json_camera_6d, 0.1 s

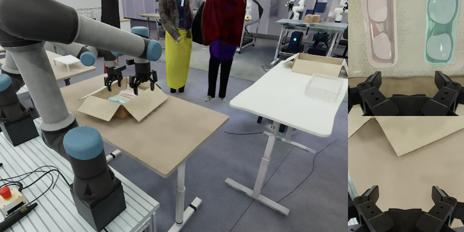R -149 -124 1088, 0 86 51, 79 -31 53, 85. L -393 -186 1432, 1 86 52, -48 46 -75, 85. Camera 664, 0 -86 -52
{"right": {"position": [-0.149, -0.124, 1.088], "rotation": [-0.613, -0.407, 0.677, 0.790, -0.313, 0.528], "gripper": 0.085}, "left": {"position": [-0.393, -0.186, 1.432], "rotation": [0.879, 0.243, -0.412, -0.478, 0.456, -0.751], "gripper": 0.085}}

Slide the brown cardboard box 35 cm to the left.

{"right": {"position": [-0.150, -0.124, 1.088], "rotation": [-0.613, -0.407, 0.677, 0.790, -0.313, 0.527], "gripper": 0.085}, "left": {"position": [-0.409, -0.181, 1.445], "rotation": [0.880, 0.244, -0.407, -0.475, 0.455, -0.754], "gripper": 0.085}}
